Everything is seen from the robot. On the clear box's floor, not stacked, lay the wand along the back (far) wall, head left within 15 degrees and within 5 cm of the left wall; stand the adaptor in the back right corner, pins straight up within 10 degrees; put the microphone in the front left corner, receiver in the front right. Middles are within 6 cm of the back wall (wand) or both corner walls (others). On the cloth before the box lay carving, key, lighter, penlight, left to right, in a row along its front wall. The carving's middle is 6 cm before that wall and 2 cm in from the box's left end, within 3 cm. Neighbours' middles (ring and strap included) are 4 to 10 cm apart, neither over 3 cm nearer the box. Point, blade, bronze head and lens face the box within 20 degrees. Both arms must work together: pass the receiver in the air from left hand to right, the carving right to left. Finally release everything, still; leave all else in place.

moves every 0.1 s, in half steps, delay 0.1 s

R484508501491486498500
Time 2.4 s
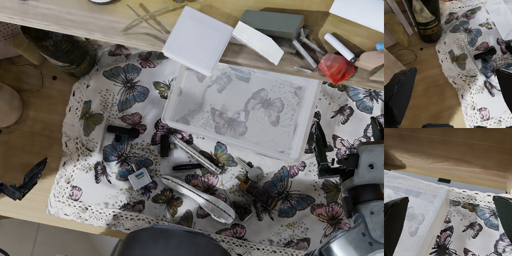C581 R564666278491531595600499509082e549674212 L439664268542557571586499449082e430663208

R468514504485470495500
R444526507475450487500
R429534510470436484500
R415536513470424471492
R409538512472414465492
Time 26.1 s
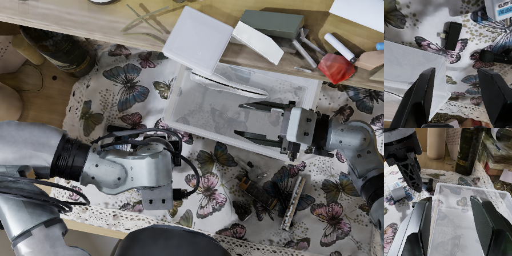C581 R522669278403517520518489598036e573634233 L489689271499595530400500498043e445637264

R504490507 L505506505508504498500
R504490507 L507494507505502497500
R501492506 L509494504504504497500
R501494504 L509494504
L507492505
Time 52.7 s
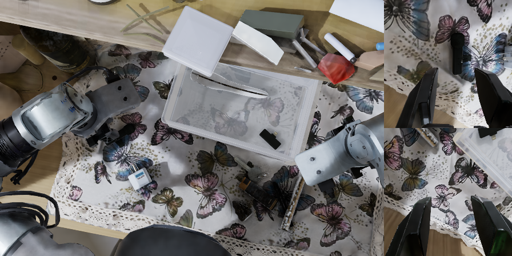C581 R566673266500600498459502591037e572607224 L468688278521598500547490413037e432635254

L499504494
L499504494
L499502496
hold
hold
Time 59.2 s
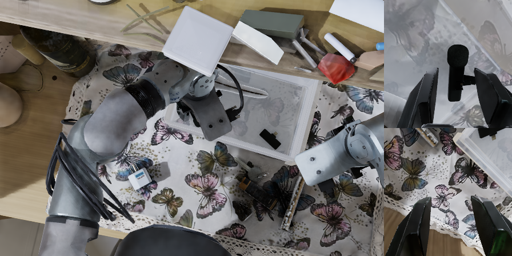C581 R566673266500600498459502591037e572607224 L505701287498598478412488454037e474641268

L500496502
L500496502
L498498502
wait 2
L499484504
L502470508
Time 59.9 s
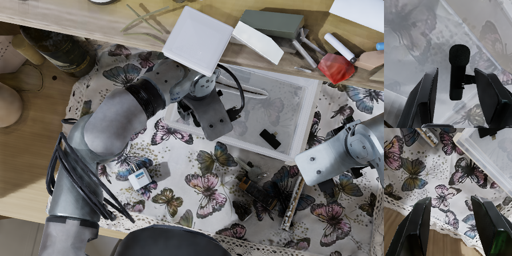C581 R566673266500600498459502591037e572607224 L505701288498598479412489454037e474640268

L502450510
L506438509
L496426503493498495500
L489422494490500492500
L465438470481498486507
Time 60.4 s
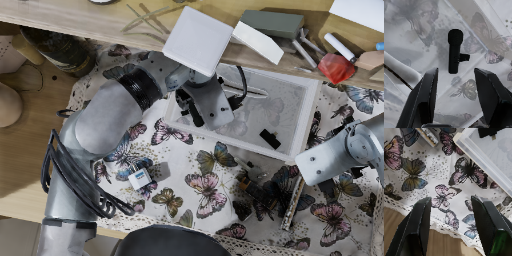C581 R566673266500600498459502591037e572607224 L503686291499598479413489453037e469633268

L454458444473500479507
L434480417466500472510e385476485
L426492399460504465507e381488469
L421500393458502466510
L428502394458502466507
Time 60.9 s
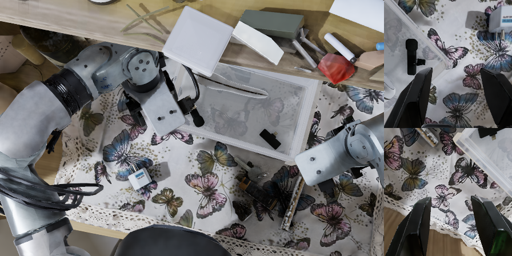C581 R566673266500600498459502591037e572607224 L487681279516590461413494451051e450628266

L444510415467504470506
L458520433474504475500
L480532461485504485500
L492540481492500491500
L499528496
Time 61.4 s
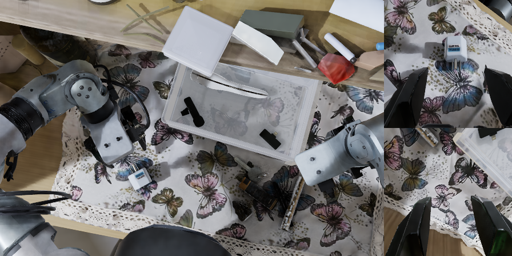C581 R566673266500600498459502591037e572607224 L476685264530577443412499452058e436631258

L498514498
L500504498
L501504496
L501504496
L501504496
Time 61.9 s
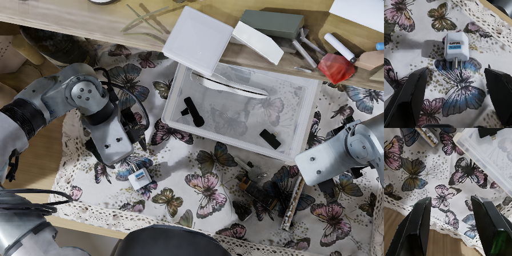C581 R566673266500600498459502591037e572607224 L476688264531576444413499451058e437633259

hold
hold
hold
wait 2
L506514491
L510530480
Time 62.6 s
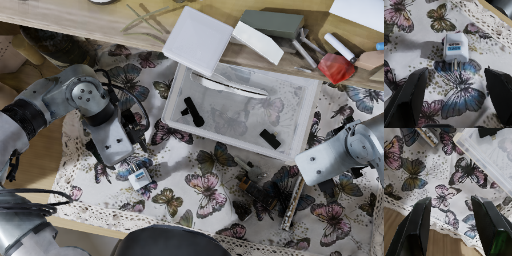C581 R566673266500600498459502591037e572607224 L476689264531576443413499451058e437634259

L511538473
L511540471
L509534476
L508528478
L505522483
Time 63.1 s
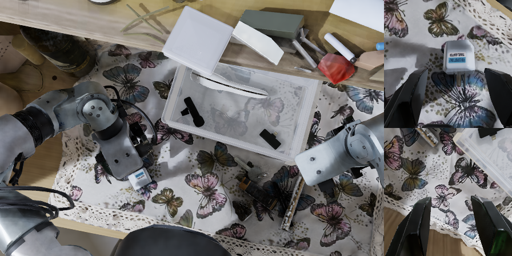C581 R566673266500600498459502591037e572607224 L479696259532576443413500451058e437636259

L505518485
L502512489500502502460
L499506494500502502460
L497502496498502502460
L497502496498500500465
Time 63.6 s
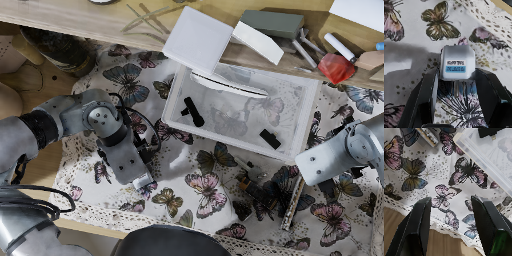C581 R566673266500600498459502591037e572607224 L480698257531576444413500451036e437637259

L497502496498500500465
L497502496498500500465
L496502499
hold
hold
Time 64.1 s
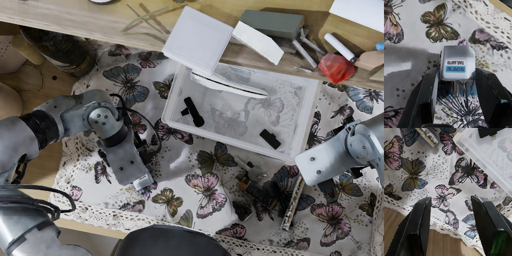C581 R566673266500600498459502591037e572607224 L480698257532576443412501452036e437637259

hold
hold
L498484498
L498468498
L502442500
L510424498
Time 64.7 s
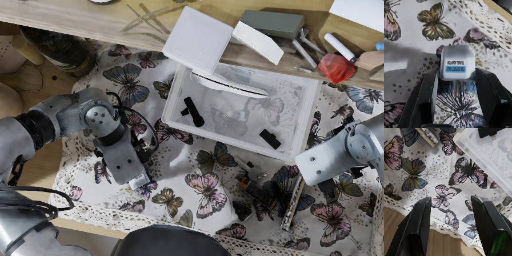C581 R566673266500600498459502591037e572607224 L478696257530577443413498452036e437635259

L517406503505506497490
L525396503508512500490
L544418514519528504490
L558444523528540509490
L575474538545554509490
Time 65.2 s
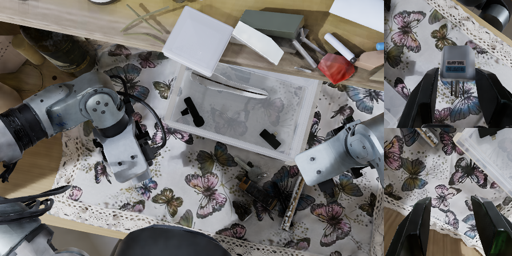C581 R566673266500600498459502591037e572607224 L483678259521582446408499461036e438626258

L584488552557562509490
L592496563566566503490
L595494568569568496490
L600492570569570486490
L604490569567572480490
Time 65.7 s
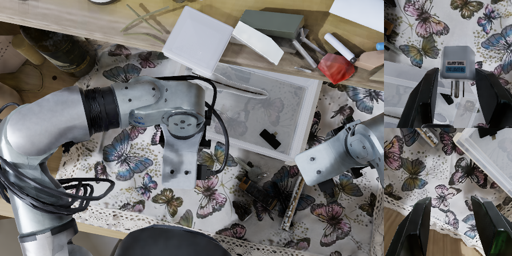C581 R566673266500600498459502591037e572607224 L502677269496598480401499512036e459623268

L604488569564574473490
L605486566563576467490
L607484566559576459490
L609484564554576454490
L608484560549576451490
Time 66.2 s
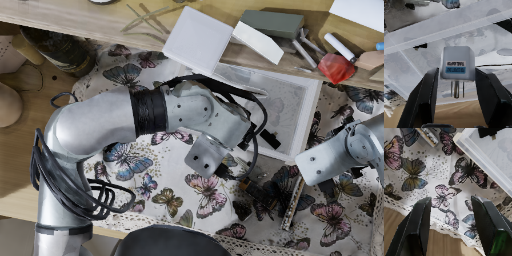C581 R566673266500600498459502591037e572607224 L527677283525594523427503568036e472625268

L606482558545574448490
L599486554537568450490
L592490551531564451490
R493506493497484505500 L571520539525548460490
R487510484493468507500 L549550533518536470490
